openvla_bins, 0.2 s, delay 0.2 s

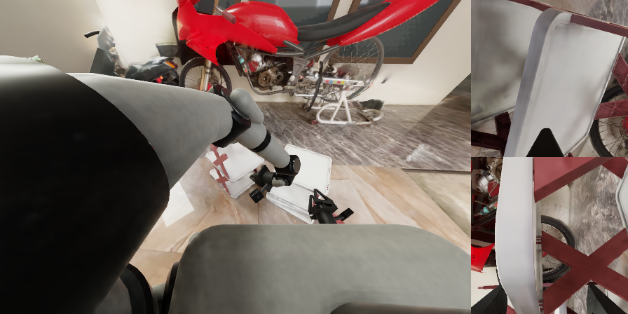R 346 164 611, 0 -68 73, -2 73 68, 44. L 75 91 639, -61 3 79, -55 -73 -40, 0. Base. Camera 750, 0 -70 -71

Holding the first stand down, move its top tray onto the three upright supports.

128 129 128 128 128 128 127 128 128 128 128 128 128 0 128 128 128
